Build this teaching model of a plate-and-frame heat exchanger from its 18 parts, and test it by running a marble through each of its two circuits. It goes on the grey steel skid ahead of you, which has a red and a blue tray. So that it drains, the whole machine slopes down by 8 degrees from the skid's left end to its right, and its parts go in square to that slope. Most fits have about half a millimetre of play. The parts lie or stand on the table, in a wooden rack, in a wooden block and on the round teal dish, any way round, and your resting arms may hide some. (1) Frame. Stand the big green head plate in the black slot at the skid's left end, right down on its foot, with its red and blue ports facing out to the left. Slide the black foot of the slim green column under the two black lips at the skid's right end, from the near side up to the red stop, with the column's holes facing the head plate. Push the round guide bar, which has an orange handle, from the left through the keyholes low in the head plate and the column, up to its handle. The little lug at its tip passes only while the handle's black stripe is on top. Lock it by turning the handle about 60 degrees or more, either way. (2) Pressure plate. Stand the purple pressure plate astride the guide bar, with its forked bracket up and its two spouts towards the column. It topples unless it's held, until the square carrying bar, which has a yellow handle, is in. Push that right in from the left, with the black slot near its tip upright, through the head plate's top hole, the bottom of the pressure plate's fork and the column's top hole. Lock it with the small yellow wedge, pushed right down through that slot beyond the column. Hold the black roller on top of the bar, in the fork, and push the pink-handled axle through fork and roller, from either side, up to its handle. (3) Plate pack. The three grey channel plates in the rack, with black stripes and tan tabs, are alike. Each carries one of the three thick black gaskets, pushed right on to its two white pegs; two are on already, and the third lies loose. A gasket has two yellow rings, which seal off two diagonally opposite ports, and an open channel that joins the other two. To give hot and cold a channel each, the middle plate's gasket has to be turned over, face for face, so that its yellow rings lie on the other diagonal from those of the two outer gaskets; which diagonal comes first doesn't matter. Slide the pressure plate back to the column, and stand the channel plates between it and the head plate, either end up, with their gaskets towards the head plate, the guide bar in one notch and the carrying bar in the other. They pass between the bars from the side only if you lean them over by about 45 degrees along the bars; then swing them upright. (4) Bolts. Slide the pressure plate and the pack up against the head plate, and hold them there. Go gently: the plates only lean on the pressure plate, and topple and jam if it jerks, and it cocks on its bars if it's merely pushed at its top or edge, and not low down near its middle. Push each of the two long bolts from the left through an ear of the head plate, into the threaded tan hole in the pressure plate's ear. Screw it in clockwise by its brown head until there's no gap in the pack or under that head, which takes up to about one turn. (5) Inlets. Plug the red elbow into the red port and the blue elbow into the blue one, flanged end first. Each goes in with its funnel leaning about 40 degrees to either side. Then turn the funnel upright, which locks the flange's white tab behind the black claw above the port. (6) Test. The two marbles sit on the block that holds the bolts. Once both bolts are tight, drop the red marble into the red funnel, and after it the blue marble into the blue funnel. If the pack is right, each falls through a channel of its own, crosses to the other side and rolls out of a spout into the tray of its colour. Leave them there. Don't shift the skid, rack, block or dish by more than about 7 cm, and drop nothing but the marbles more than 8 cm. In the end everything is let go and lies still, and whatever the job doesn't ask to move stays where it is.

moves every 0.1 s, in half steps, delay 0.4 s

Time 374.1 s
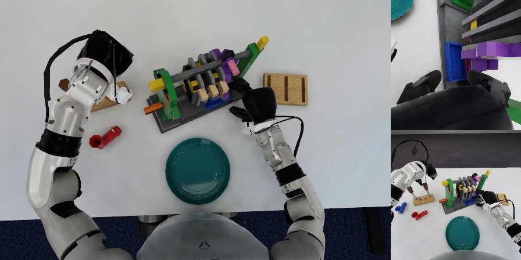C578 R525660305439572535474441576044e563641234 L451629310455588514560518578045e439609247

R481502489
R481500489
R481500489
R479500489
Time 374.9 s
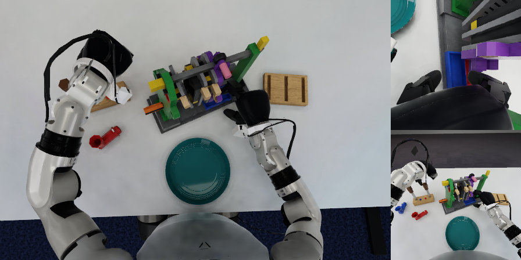C578 R521660303440572535474441577044e561643233 L451629310455588514560518578045e439609247

R481500489
R479500489
R481500489
R481502489
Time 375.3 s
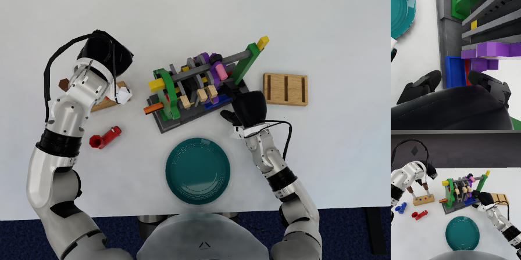C578 R519659302440572535474441577044e561643233 L451629310455588514560518578045e439609247

R483502489
R482502491
R484502491
R486502491
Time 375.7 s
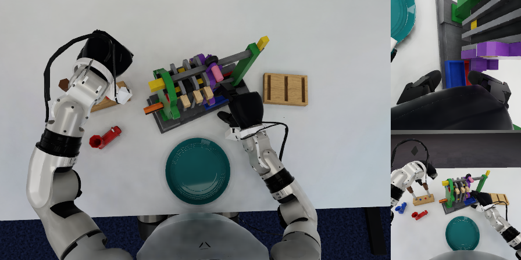C578 R517659301440572534474441577044e560644232 L451629310455588514560518578045e439609247

R486502491
R486502491
R486502491
R490502494
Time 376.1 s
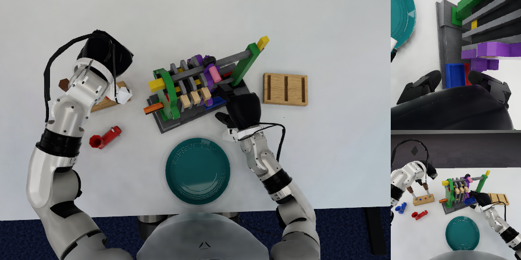C578 R515659300440572534474441577044e559644232 L451629310455588514560518578045e439609247

R490502494
R490502494
R490502494
R492502496
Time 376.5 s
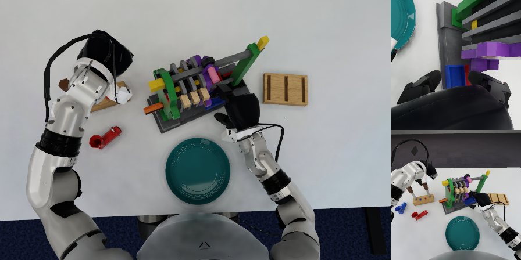C578 R515659300440572534474441577044e559644232 L451629310455588514560518578045e439609247

R494502496
R494502496
R494502496
R496502498
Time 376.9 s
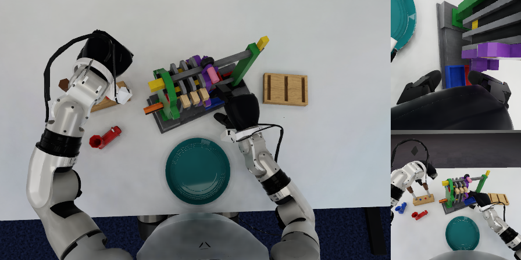C578 R514659300440572535473441576044e559645232 L451629310455588514560518578045e439609247

hold
L498504500
L494510502
L490518504500502500500
L486526503
L488524499
L490524500
L490522500
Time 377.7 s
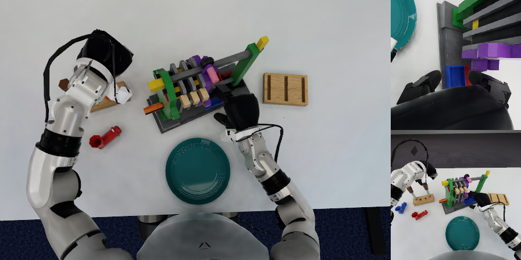C578 R514659300441573535472441576044e559645232 L450629310456588515560517578045e439610247

L488522499
L490522500
L492522500
L492522500
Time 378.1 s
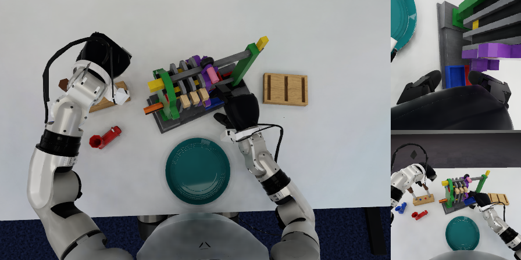C578 R514659300441573535472441576044e559645232 L449632311456588515561517577045e439610246

L494518498498502502487
L496512498498502502487
L498510498498502500471
L496508498496500500475
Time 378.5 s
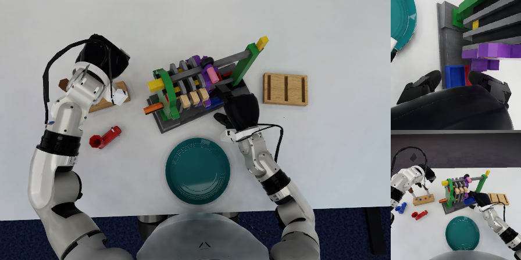C578 R514659300441573535472441576044e559645232 L447635312456588515561517578045e439611246

L498506498496500502484
L498506496498500502493
L498506496498500502493
L498506496498500500493
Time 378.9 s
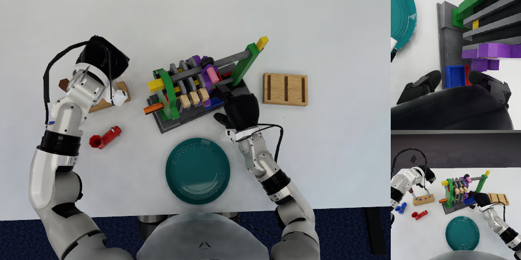C578 R514659300441573535472441576044e559645232 L447636312456588516562517577028e439611246

L498506498498500500486
L498504498
L498504498
L498504498
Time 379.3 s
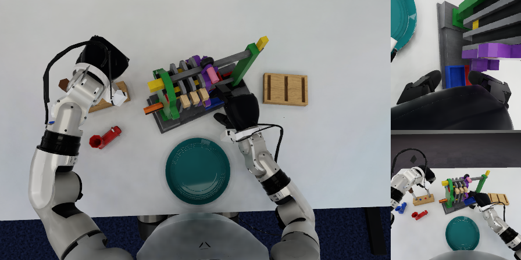C578 R514659300441573535472441576044e559645232 L447636312456588516562517577025e439611246

L498504498
L498504498
L498504498
L498504498
L498504498
L498504498
hold
hold
L498504498
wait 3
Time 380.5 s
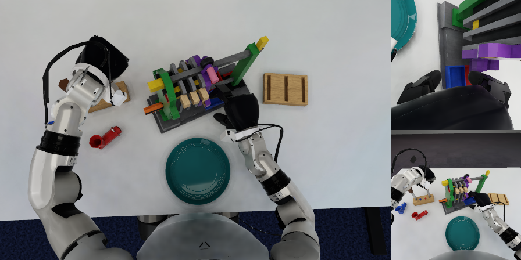C578 R514659300441573535472441576044e559645232 L447636312456588516562517577025e438611246

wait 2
L500496498
L500490498
L500476498
L500460500
L500444502
L502434508506498498490
L504438510508498496490
L504450508508500496490
L504466506508500496490
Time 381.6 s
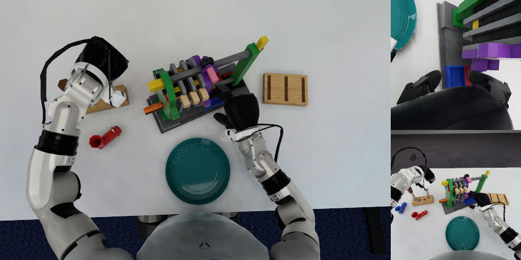C578 R514659300441573535472441576044e559645232 L446634310454588511562522576025e438610246

L506474508508500496490
L508476508508500494490
L506476508508500494490
L508476508508500494490
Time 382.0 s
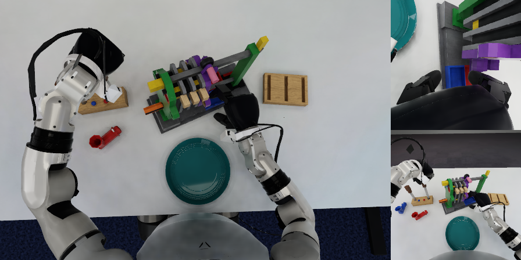C578 R514659300441573535472441576044e559645232 L446629310454588511561522576025e438607247

L506476508508500496490
L504482506508500496490
L504488504
L504492502
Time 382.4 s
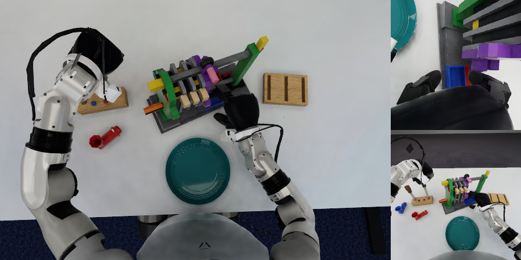C578 R514659300441573535472441576044e559645232 L446628310454588512561522576025e438607247

hold
hold
hold
hold
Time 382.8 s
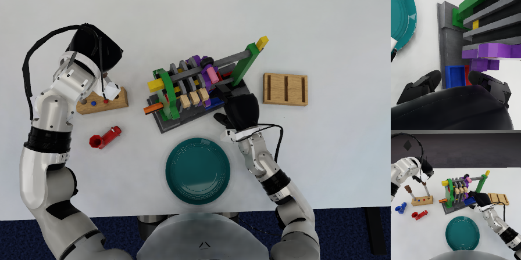C578 R514659300441573535472441576044e559645232 L446626311455588514561519577025e438606247

L498498496502500496490
L494494490504500490490
L491488478509498478490
L491482470513498471490
L494476462518498463490
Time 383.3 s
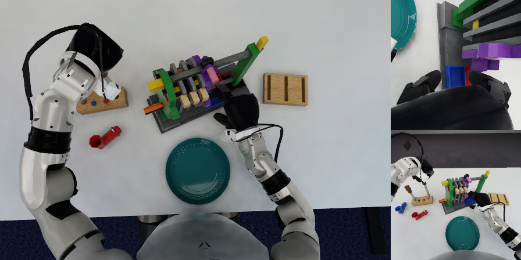C578 R514659300441573535472441576044e559645232 L447625311456588515561518577025e438606246

L498472460520498461490
L500472456520498459490
L502474456522498457490
L502480454522498457490
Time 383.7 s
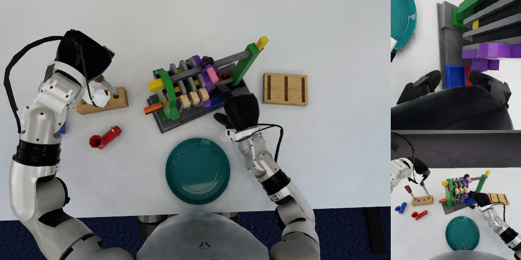C578 R514659300441573535472441576044e559645232 L444624307467592519561506579025e434608241

L504480452524496457490
L506484452524496459490
L510486452524496459490
L512494455524496459490
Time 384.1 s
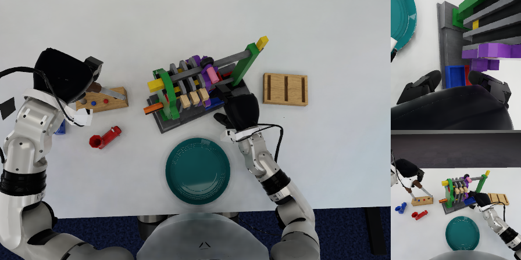C578 R514659300441573535472441576044e559645232 L442622297492595529557480580025e427612228

L514500455524496459490
L516506459522496461490
L516510459520496461490
L518520461518498461490
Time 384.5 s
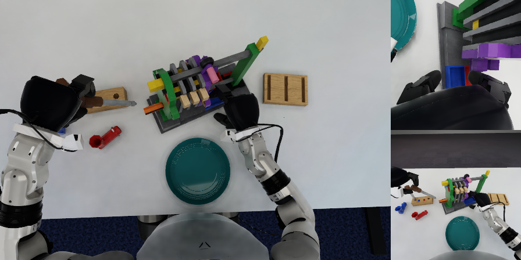C578 R514659300441573535472441576044e559645232 L444623288515591540546458578025e426617215

L520526461518498461490e540554450
L524528467516500463490e542548456
L521528471514500469490
L517524477509500476490
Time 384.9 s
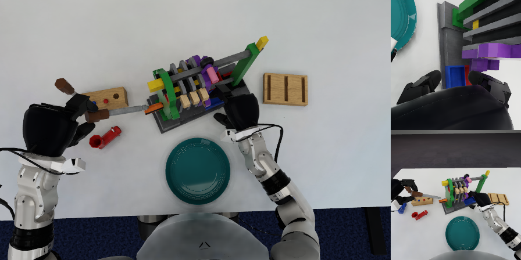C578 R514659300441573535472441576044e559645232 L446625281533580550532441574025e429624206

L517526479505502480490
L517528483503502482490
L515528483501502484490
L515526485501502484490
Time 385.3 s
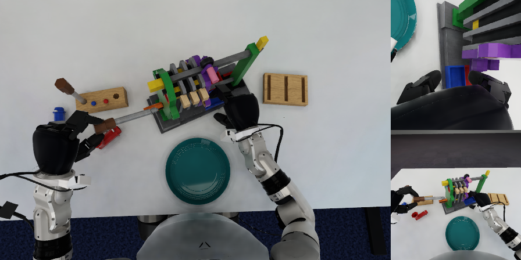C578 R514659300441573535472441576044e559645232 L449629276549564559515427567025e435632199

L513524485499502488490
L515524485499502486490
L515526485499502486490
L513522489498502490490
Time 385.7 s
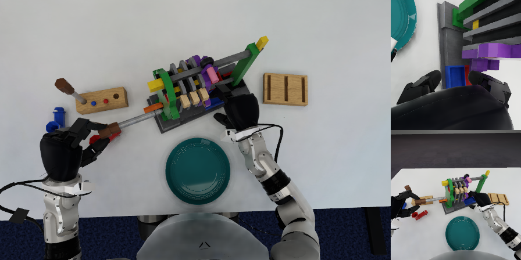C578 R514659300441573535472441576044e559645232 L450631274555556562506423564025e439635197

L510518490
L508514490
L508514490
L508514492
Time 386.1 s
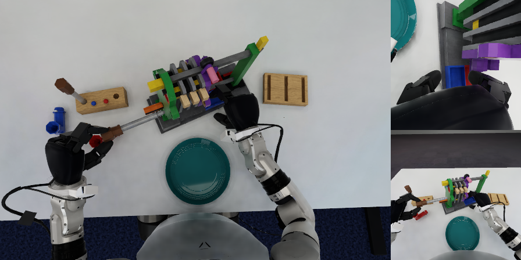C578 R514659300441573535472441576044e559645232 L451633273559550563500421562025e441636195

L508512492
L506510494
L504506496
L502502498
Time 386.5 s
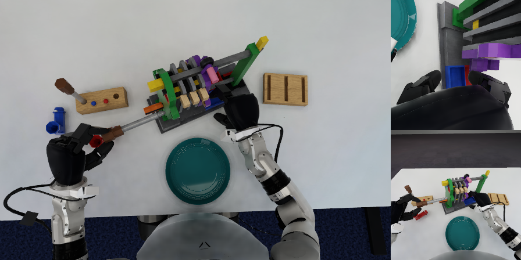C578 R514659300441573535472441576044e559645232 L452634273559549563499421562025e441636195

hold
hold
L502500500
L504500500
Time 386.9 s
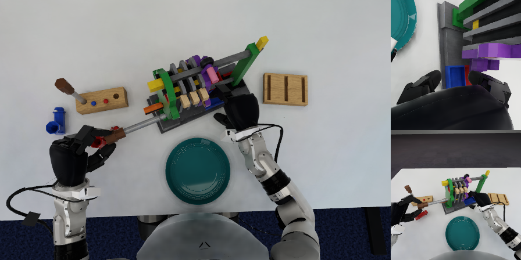C578 R514659300441573535472441576044e559645232 L453635272560550562500422563025e442636194

L506500500
L510500502
L510500502
L510500502
L510498504506500502490
L512498507510500504490
L512498507520502509490
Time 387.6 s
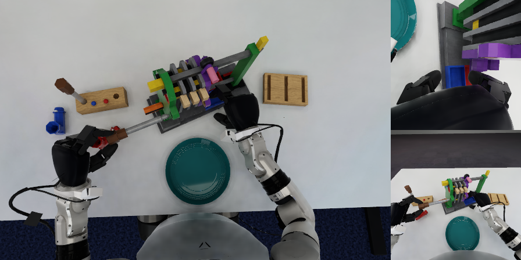C578 R514659300441573535472441576044e559645232 L454635272560550562499423563025e442637194

L510502504527504513490
L508502502533506518490
L506504502537508518490
L506504502539508518490
